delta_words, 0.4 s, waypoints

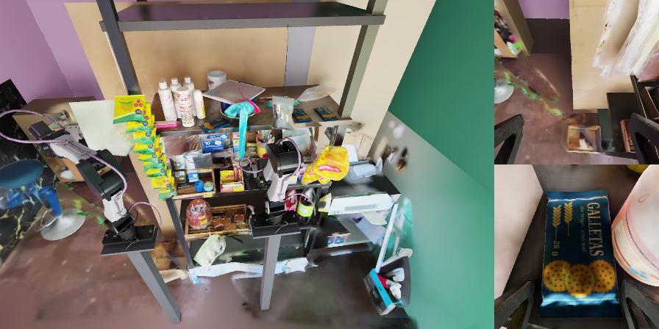R 44 879 879, -24 73 64, 94 0 35, 74. L -687 589 798, -9 56 82, 99 -3 12, 90. Camera 1281, 0 65 76, 100 0 0

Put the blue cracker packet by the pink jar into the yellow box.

R left 1 away 3 tipaway 0 open 1 L right 0
